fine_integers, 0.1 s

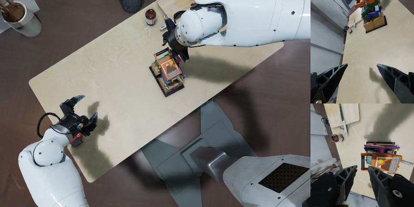R 555 4 249, 30 15 -94, -95 6 -29, 26. L 537 372 176, 43 -58 -69, -85 -1 -53, 77. Camera 304 207 903, 14 -9 -99, -52 -85 0
55503,402,24903,-19543,20199,-1418,2616,53683,37204,17620,18310,-21745,12230,7747

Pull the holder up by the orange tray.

55507,397,24900,-19541,20198,-1422,2632,53186,39036,17058,20051,-20226,11039,7854
